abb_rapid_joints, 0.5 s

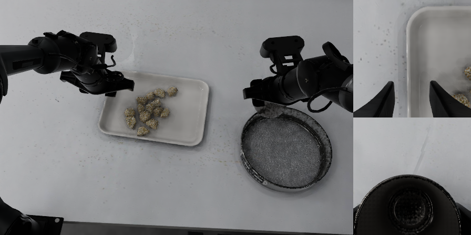R joints 19 92 -49 3 27 7, 332 -183 114, 40 8 -91, 20 -98 0, 75. L joints -17 104 -55 4 30 -24, 352 206 56, 30 -2 -95, -8 -100 0, 35. Camera -97 -5 726, 50 4 -87, 9 -100 0
T_ROB_R: MoveAbsJ [19.5,91.7,-49.0,2.7,26.8,6.7], vmax, fine, tool0;
T_ROB_R: g_MoveTo 74.8;
T_ROB_L: MoveAbsJ [-16.7,103.8,-55.2,4.3,30.2,-23.8], vmax, fine, tool0;
T_ROB_L: g_MoveTo 35.2;

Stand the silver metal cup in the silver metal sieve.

T_ROB_R: MoveAbsJ [18.0,80.1,-32.6,2.4,21.1,7.6], vmax, fine, tool0;
T_ROB_R: g_MoveTo 68.2;
T_ROB_L: MoveAbsJ [-16.9,106.4,-54.1,5.5,27.3,-24.8], vmax, fine, tool0;
T_ROB_L: g_MoveTo 36.3;
